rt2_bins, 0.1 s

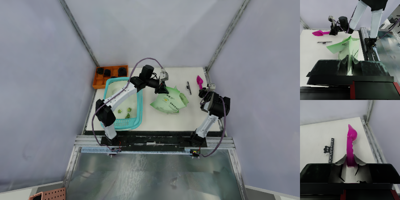R 450 -447 53, 98 -5 -20, -7 -99 -9, 20. L 280 -100 297, -12 -94 -31, -99 9 10, 10. Camera -162 -7 970, 49 3 -87, 2 -100 -3

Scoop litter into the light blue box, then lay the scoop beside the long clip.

0 128 128 123 128 129 127 255 128 128 128 128 128 128 254
